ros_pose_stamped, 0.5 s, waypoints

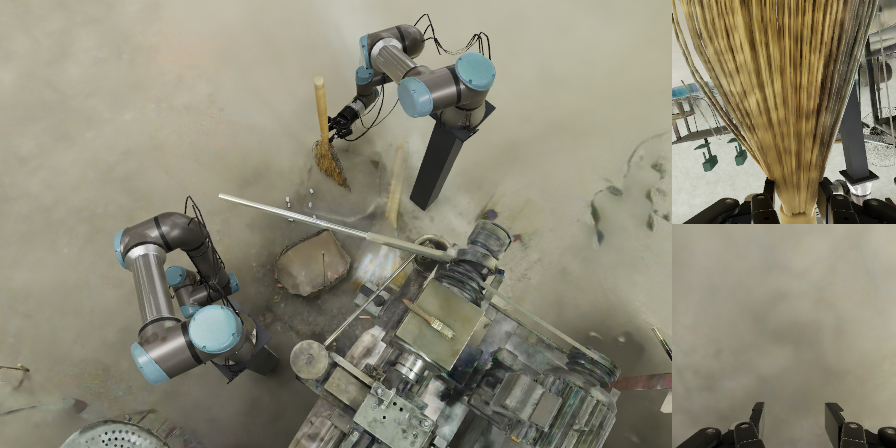R -344 -442 147, 12 20 -97, -65 76 7, 52. L -422 315 294, 9 -99 15, 97 12 22, 37. Camera 335 -424 2389, -21 22 -95, 72 69 0
right_pose: {position: {x: -0.3441, y: -0.4416, z: 0.1467}, orientation: {x: -0.339, y: 0.934, z: 0.072, w: 0.091}}
right_gripper: {position: 0.0525}
left_pose: {position: {x: -0.4221, y: 0.3154, z: 0.2937}, orientation: {x: 0.492, y: 0.430, z: -0.445, w: 0.612}}
left_gripper: {position: 0.0372}

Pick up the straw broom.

right_pose: {position: {x: -0.3441, y: -0.4415, z: 0.1467}, orientation: {x: -0.342, y: 0.933, z: 0.072, w: 0.091}}
right_gripper: {position: 0.0526}
left_pose: {position: {x: -0.4192, y: 0.3182, z: 0.2790}, orientation: {x: 0.501, y: 0.410, z: -0.441, w: 0.621}}
left_gripper: {position: 0.0474}
